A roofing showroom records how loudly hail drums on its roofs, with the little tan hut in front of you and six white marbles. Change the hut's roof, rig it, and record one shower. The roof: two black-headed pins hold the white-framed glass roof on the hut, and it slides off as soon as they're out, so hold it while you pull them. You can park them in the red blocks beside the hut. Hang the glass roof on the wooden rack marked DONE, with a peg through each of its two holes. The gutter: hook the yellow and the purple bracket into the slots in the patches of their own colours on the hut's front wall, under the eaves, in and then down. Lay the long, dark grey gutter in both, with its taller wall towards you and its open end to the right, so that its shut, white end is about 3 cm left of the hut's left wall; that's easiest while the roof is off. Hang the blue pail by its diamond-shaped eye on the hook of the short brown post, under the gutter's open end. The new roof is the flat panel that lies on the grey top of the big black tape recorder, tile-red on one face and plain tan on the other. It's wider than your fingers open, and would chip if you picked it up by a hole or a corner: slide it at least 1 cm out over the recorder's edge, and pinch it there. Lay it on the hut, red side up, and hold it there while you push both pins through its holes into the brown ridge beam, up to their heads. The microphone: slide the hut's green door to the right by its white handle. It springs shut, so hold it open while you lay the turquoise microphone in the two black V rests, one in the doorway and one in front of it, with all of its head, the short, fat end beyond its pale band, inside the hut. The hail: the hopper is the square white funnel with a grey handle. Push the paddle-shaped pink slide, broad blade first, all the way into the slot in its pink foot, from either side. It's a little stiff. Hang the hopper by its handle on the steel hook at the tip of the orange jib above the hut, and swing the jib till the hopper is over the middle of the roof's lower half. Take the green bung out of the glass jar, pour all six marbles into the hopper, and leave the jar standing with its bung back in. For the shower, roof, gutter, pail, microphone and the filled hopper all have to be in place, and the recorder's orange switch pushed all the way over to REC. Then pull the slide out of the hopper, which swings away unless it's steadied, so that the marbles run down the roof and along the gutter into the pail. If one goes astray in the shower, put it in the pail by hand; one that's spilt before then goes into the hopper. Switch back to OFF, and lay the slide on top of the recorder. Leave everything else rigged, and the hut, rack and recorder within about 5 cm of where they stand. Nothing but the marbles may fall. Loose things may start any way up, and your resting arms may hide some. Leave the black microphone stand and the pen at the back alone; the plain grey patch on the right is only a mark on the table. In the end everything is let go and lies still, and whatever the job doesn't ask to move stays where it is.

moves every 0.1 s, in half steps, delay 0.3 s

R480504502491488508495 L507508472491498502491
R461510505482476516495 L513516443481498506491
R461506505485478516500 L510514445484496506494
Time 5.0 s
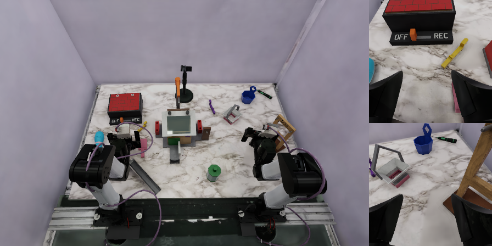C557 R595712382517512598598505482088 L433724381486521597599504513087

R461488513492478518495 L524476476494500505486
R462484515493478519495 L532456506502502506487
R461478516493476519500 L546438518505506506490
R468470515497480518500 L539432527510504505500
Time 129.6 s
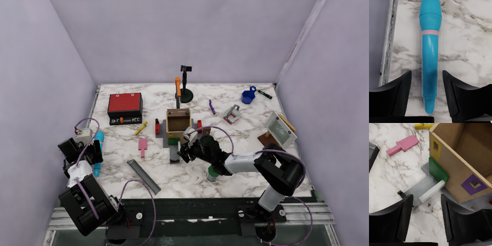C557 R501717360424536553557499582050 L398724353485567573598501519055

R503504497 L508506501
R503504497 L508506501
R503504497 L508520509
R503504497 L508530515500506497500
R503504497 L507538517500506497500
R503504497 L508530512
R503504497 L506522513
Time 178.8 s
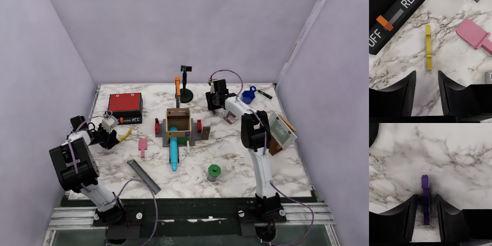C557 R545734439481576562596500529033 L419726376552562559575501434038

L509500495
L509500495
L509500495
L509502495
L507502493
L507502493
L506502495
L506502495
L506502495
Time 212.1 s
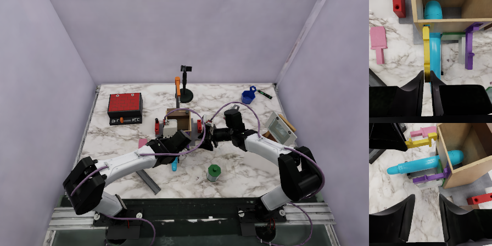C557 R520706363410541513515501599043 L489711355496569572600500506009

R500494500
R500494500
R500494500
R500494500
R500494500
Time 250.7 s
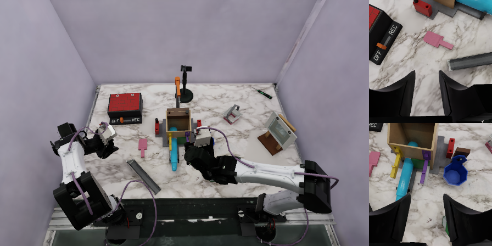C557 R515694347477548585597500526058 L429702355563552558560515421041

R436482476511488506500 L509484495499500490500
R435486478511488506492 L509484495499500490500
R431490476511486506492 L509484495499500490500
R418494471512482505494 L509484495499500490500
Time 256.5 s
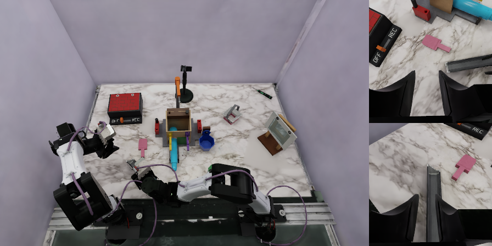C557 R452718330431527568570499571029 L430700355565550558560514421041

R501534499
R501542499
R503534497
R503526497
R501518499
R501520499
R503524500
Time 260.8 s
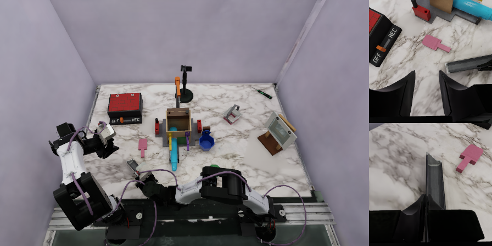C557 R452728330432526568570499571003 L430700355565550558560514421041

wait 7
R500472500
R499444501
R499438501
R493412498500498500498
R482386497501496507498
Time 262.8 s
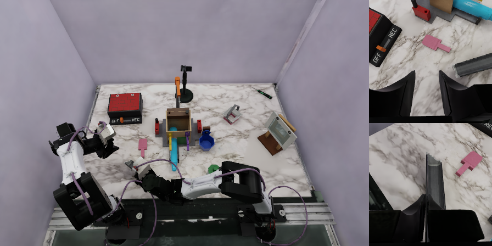C557 R456714327426536556560499580003 L430700355565550558560514421041

R551398527504452523498
R534406521506462522498
R537402524508462525498
R541406520507458526498
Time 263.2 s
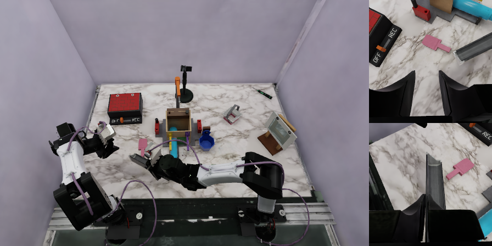C557 R465706334417536542547506588003 L430700355565550558560514421041

R558410523507454526498
R549412526508464525498
R544402525514462528498 L514504504500502497500
R541396522517460528498 L526506509500502494500
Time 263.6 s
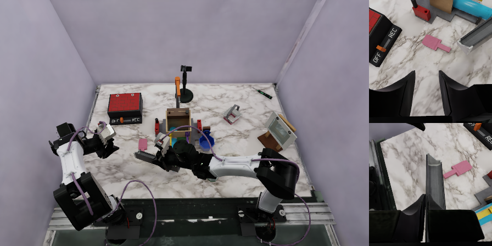C557 R474700339410535527533513593003 L430700355565550558560514421041

R548394527518456529498 L540510510501502492500
R543396531520464528498 L539512508501502492500
R543402534521462530498 L547510511501504489500
R545406535522458531498 L554506516502506487500
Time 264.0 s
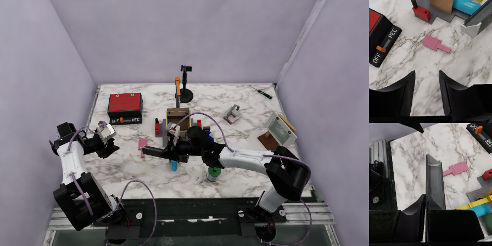C557 R481696344406532516523518596003 L431700355565550557560513421041

R554410543522456531498 L567506518501508486500
R548420543522462528498 L559504515501506489500
R540448545523470523498 L558500518502506487500
R533474546519474518498 L563502517502508487500
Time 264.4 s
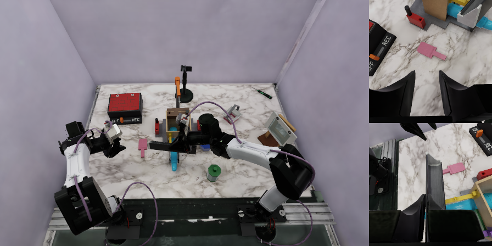C557 R490691351404526505511522597003 L438701356569547555558510419041

R535488560519478515498 L576506516501510486500
R532484560520484517498 L563504514501508489500
R522492540520488514498 L560502516501508489500
R509500510520486514498 L553500517502508490500
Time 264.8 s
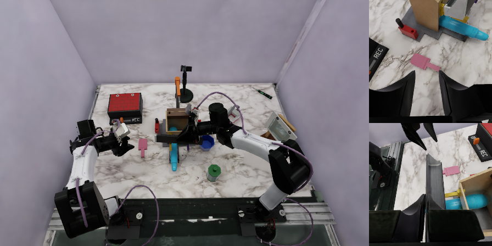C557 R497690359402521496501523597003 L448702358574544551554507416041

R501504501520486514498 L554504516502508490500
R500512500519488513498 L550510514501508492500
R503510500518490511498 L539512514499504493500
R503494503521492511498 L532514509496504496500
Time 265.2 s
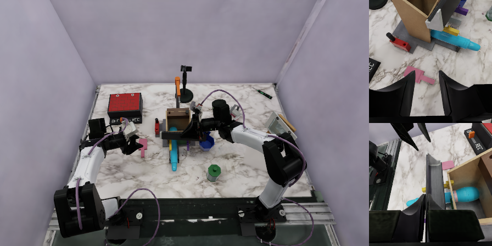C557 R501694365402520495500525597003 L457701359579540546549505413041

R502478506523492514498 L525514504497504497500
R501472507525492516498 L523518501496504498500
R501472507523492514498 L521518500496504498500
R501474507522492513498 L521520497494506500500
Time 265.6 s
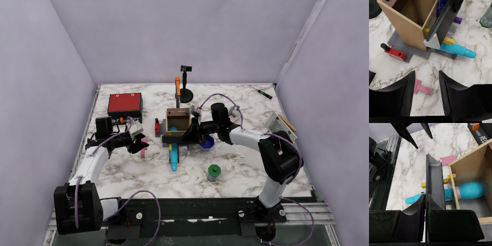C557 R501700364402521493500528596003 L463701360582538543545503411041

R502474506522492513498 L521520497494506500500
R501474504522492513498 L519520497494504500500
R501474504522492513498 L513516499
R502474506522492513498 L507514502
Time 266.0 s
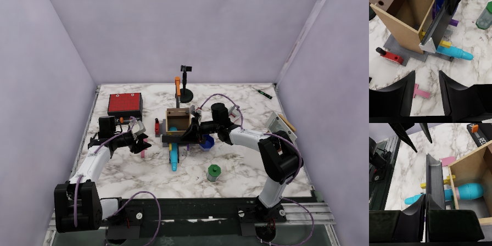C557 R501699364402520494499527596003 L466702360584538540542502409041

R502474506522492513498 L504514502
R501474504522492513498 L504514502
R501474504522492513498 L504514502
R502474506522492513498 L505514503
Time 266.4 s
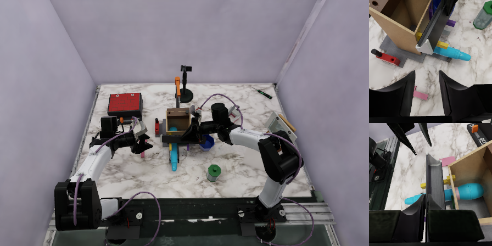C557 R501699364402521494499527596003 L468702359584538538541500409041

R502474506522492513498 L504514502
R502474506522492513498 L503514503
R501474504522492513498 L501512501
R501474504522492513498 L501512501
R500474506519492513498 L501512501
R500476506518494511498 L501512501
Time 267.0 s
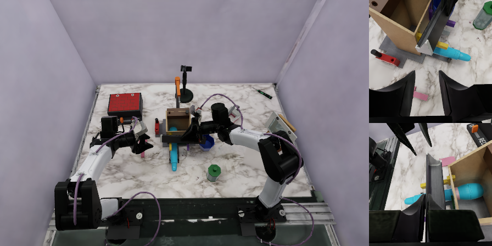C557 R501699364402520494499526597003 L468702359585538538541500409041

R500478506516494510498 L501512501
R500480506516494510498 L501512501
R502480506515494508498 L501508501
R501480507515494508498 L500504503
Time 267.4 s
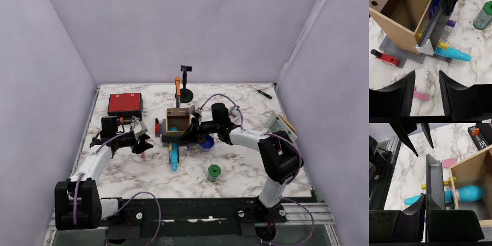C557 R501699364402519493497524597003 L468703359585538538541500409041

R500480506515496508498
R500480506514496509498
R501480507514496509498
R501480507514496509498
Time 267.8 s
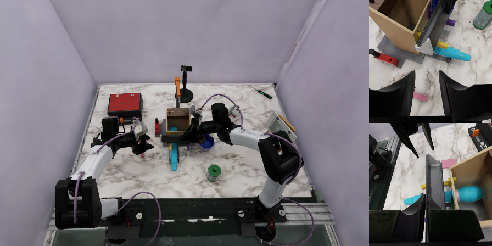C557 R501699364402519492497523597003 L468704359585538537541499409041

R501480507512496508498
R501480504512496508498
R501480504512496508498
R500480506512496508498
R501480504512496508498
R500472506516492512498
R498466504522490516498
R498466504522490516498
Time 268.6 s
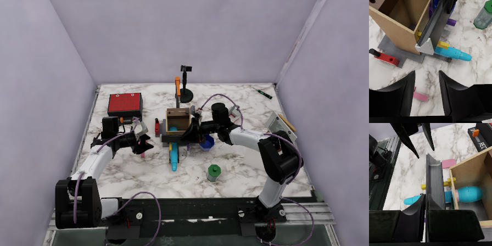C557 R501699364402519492497523597003 L468704359584538538541500409041

R498468504520492514498
R501480507514496509498
R504488507510500505498
R504492507507500502498
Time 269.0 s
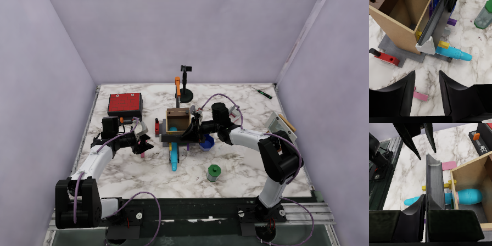C557 R500697363402517491494521598003 L468704360584538538541500409041

R504492507507500502498
R504492507507500502498
R504490510508500503498
R502488511510500505498
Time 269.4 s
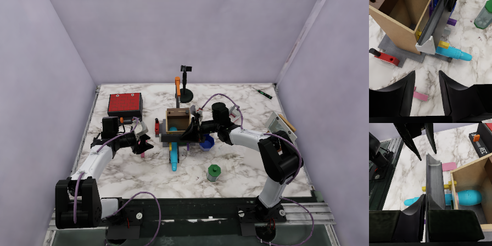C557 R500697363402517490494521598003 L468704360584538538541500409041

R502486511511500506498
R502486511511500506498
R502486511511500506498
R502486511511500506498
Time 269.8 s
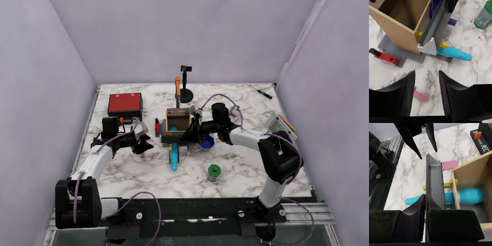C557 R501698363402517490494522597003 L468704360584538538541500409041

R502486511511500506498
R502488511510500505498
R502490509508500503498
R501492504507500502498
R500494503505500503498
R500492503
R500494503
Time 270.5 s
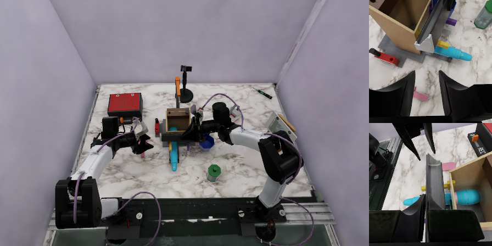C557 R501697364402517491494520598003 L468704360584538538541500409041

R501496501
hold
hold
hold
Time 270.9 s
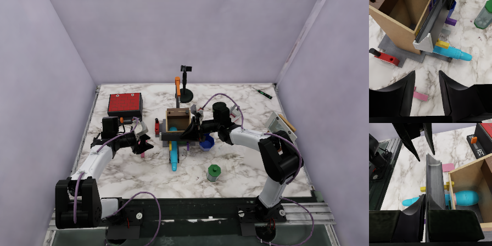C557 R501696364402516491494518598003 L468704360584538538541500409041

R501506501503498500498
R503512503504498499498
R504518504
R503516503
R503516500
R501516499
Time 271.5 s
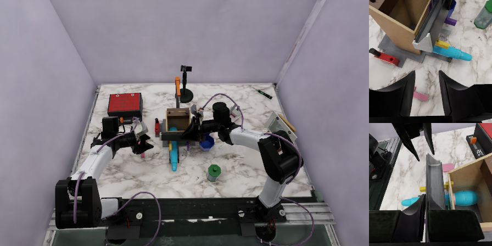C557 R501697365402516492494517598003 L468704360584538538541500409041

R501518499
R500514500
R500510500
hold
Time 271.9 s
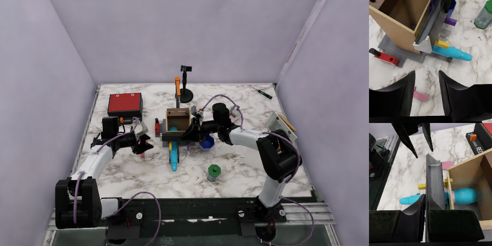C557 R501699365402517492495517598003 L468704360584538538541500409041

hold
hold
hold
hold
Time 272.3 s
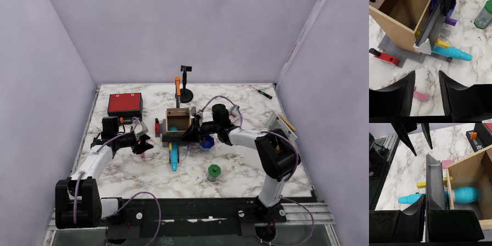C557 R501701365402517492495517598003 L468704360584538538541500409041

hold
hold
hold
hold
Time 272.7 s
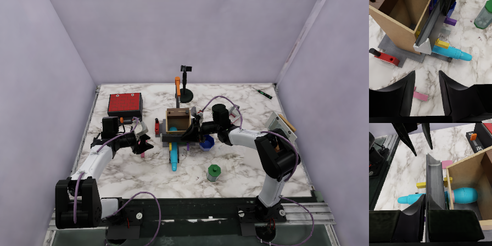C557 R501701365402516491494516598003 L468704360584538538541500409041

R499504501508502501498
R499510501515502505498
R498508504514502504498
R497502505511504504498
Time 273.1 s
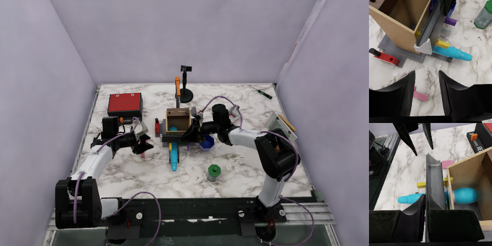C557 R501701365402516491493516599003 L468704360584538538541500409041

R497496508507504502498
R495498507506504500498
R497498505
R497498505
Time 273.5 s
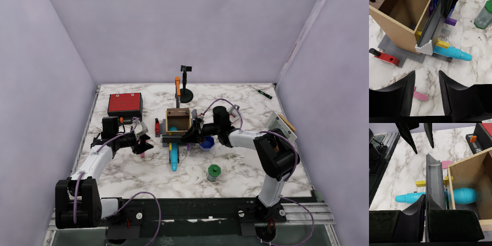C557 R501702364402515491493511599003 L468704360584538538541500409041

R497498505
R497498505
R497498505
R497498505
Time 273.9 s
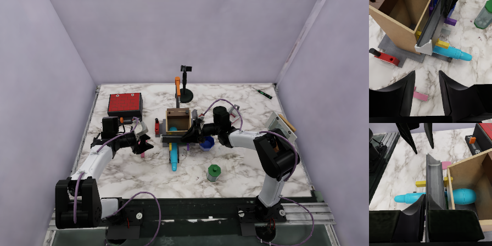C557 R501702365401514491493510599003 L468704360584538538541500409041

R497498505
R498498504
R500498503
hold
hold
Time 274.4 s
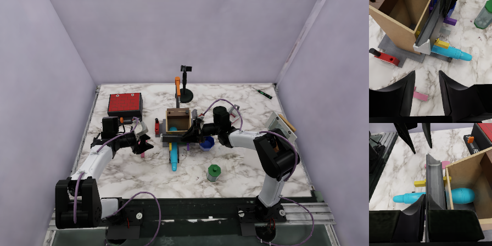C557 R501702365401515493494509599003 L468704360584538538541500409041

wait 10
R499502499504500502498
R499508499508500501498
R497510497510500502498
R497512497513500502498
R496516496514500504498
R495514497513500502498
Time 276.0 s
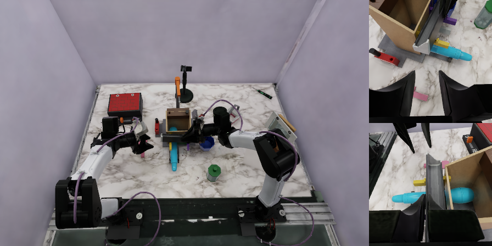C557 R502703365401515494495508600003 L468704360584538538541500409041

R493512498510500502498
R493508498
R493508498
R494508500
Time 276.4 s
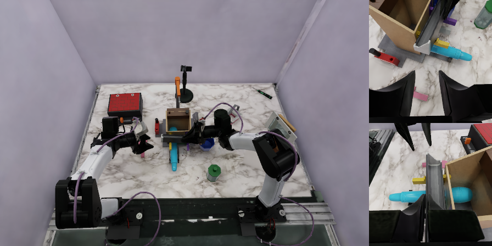C557 R502704365401514495495502600003 L468704360584538538541500409041

R493508498
R496508498
R496508498
R496508498
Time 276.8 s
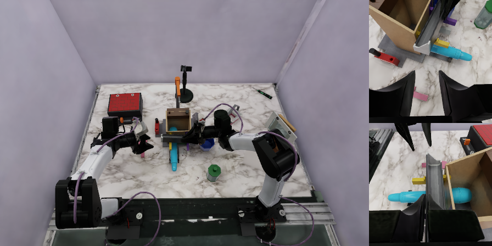C557 R502704365401514496496501600003 L468704360584538538541500409041

R496508498
R496508498
R496508498
R496508498
R497508500
R499508499
R499508499
R499508499
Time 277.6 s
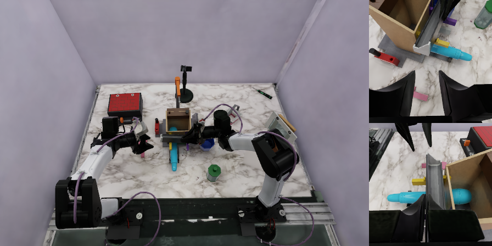C557 R501704365401513495495500600003 L468704360584538538541500409041

R499508499
R499508499
R500508500
R500508500
R500508500
R500508500
R500508500
R500502500
R500498500500500500498
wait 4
R500500500500500500515 L481500524508500515500
R500500500500500500515 L464498547514502528500
R500500500500500500514 L461496553515502529500
R500498497499500501511 L452490569519502534490
R502498496497498500510 L446492572519500537490
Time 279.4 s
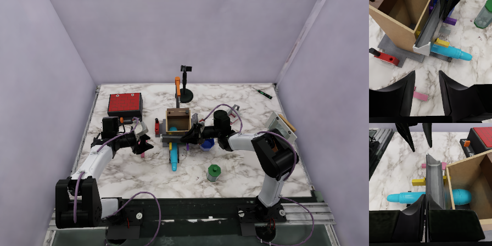C557 R501704365401513496495499600010 L468705360584540537541500409041

R502498496497498500507 L437496582517498541493
R500500494 L448496562515498532500
R505492493494498500500 L447494560515498532494
R506486492493498498500 L445490565514498533494
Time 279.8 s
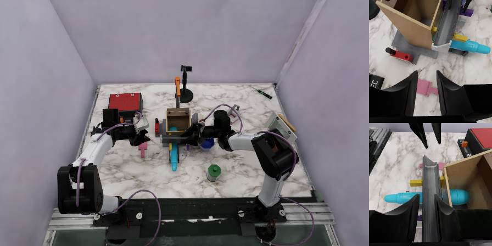C557 R501704366401513497496497600026 L463704370579548538538512408032

R509478492492496497500 L438484584517498538495
R509476492492496497500 L446484572515498532500
R513460494493496498500 L442486567514498533493
R516444497 L439486567514498533494
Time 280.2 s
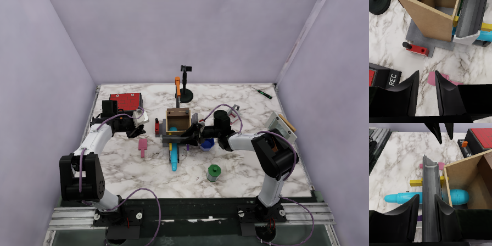C557 R501704365401513497496498600026 L458704379573555541535522409026

R520430498 L434482582515498538500
R517434498 L443484566514498531500
R517438498501496504500 L442486564514498533494
R516442497504496504500 L441484566514498533494
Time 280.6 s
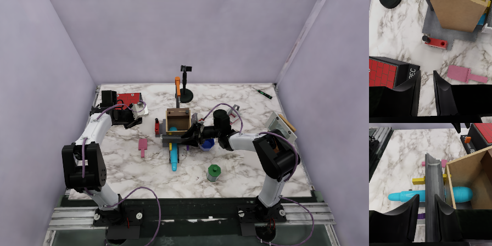C557 R502704364401516496496502600026 L452702390565561544531532410020

R514444495504496504500 L433480581516498539495
R514444495504496504500 L442480567515498532500
R513450497502496506500 L439482564514498533494
R510456496502496506500 L438482566514498533494
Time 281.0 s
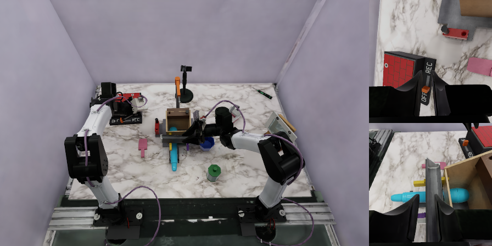C557 R503700365401516496497501600026 L446701401557566548526541412015

R509462498501496504500 L431478582516498539500
R509462498501496504500 L441482566514498533500
R509462498501496504500 L439486564514496533500
R509462498501496504500 L438486566515496535500
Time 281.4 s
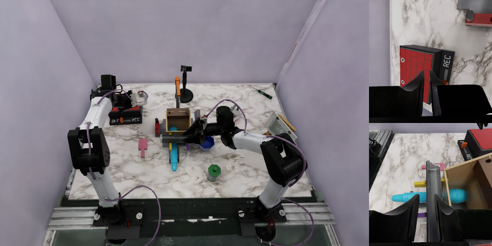C557 R504698365401515497497500600026 L440700411549570552519549415008

R507462496501496504500 L431480582517496538500
R506464498 L441482566515496532500
R503474497 L441482566516496534493
R503488497 L440482569518496535493
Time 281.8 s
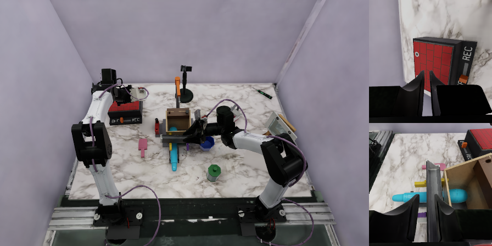C557 R504697365401515497497500600026 L435699422540572556512557418007

R503494497 L438478587523496538500
R501494499 L440486595524496540500
R501492499 L446494596527496540500
R501492499 L453494595529496539500
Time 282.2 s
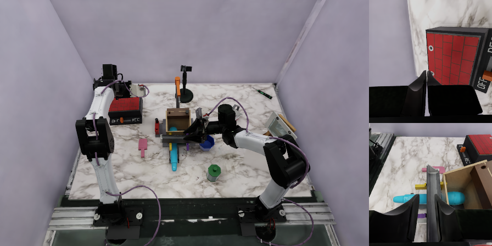C557 R504694364401514496496498600026 L429699432531573561504563422000

R501494499 L461484577526496533500
R501492499 L468488555521496524500
R501492499 L481490536516496518500
R501492499 L487494528512498513500
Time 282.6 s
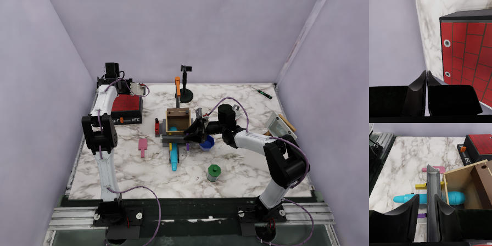C557 R504694364401514496496498600026 L424704444521572566495568427000

R501492499 L492506521508498512500
R501492499 L492516518504498510500
R501492499 L491516514502496509500
R501494499 L489512512502496509500
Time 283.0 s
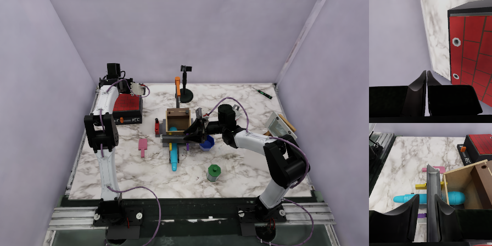C557 R504694364401514496496498600026 L422706449516570569491571430000

R503494500 L489506512505496509500
L491506514505498509500
L492508512505498509500
L491506511504498507500
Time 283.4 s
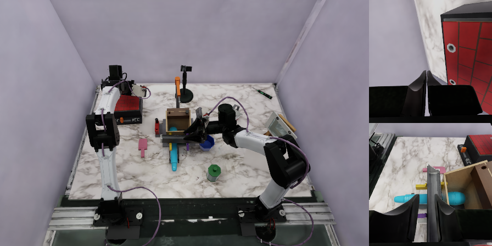C557 R504694364401514495495498600026 L422710449516572568490570429000

L490504509504498507500
L490500509504498507500
L490496509504498507500
L490494509504498507500
